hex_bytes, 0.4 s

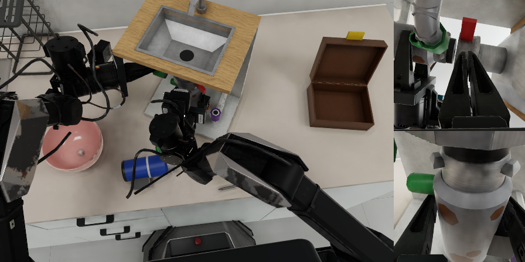R -16 643 406, 20 8 98, 98 -2 -20, 56. L -105 559 412, 92 15 36, 9 -98 17, 0. Camera 763, 0 91 42, 100 0 0

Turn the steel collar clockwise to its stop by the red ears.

79A7FA7FC8008008009218047FD7CA800800800FFF
